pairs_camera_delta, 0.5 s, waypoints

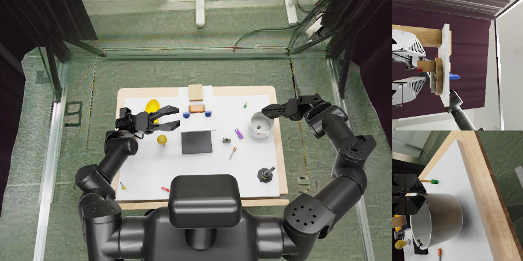R 313 -85 1341, -67 2 74, -33 89 -32, 5. L -69 -54 1147, 94 -17 -30, 7 94 -34, 41. Camera 1334, 1 -34 -94

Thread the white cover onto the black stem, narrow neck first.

R: position x=+4 y=-2 z=-24 rotation rx=-0.1 ry=+0.1 rz=+0.2 grip=-5 | L: position x=-9 y=+17 z=+12 rotation rx=+2.1 ry=-5.3 rz=+0.8 grip=+1
